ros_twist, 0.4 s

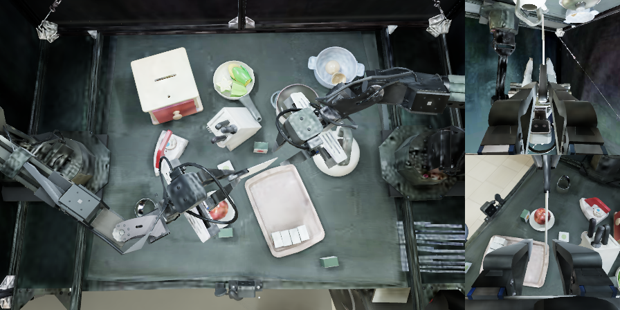R -33 -68 259, -36 63 -69, 87 50 0, 25. L -84 30 291, 47 -81 -35, 86 50 0, 10. Camera -196 25 925, 24 1 -97, -1 -100 -1

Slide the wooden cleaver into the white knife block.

right_twist: {linear: {x: 0.011, y: -0.142, z: 0.031}, angular: {x: 0.00, y: 0.00, z: 0.00}}
right_gripper: {position: 0.026}
left_twist: {linear: {x: 0.000, y: 0.000, z: 0.000}, angular: {x: -0.01, y: 0.01, z: 0.00}}
left_gripper: {position: 0.000}
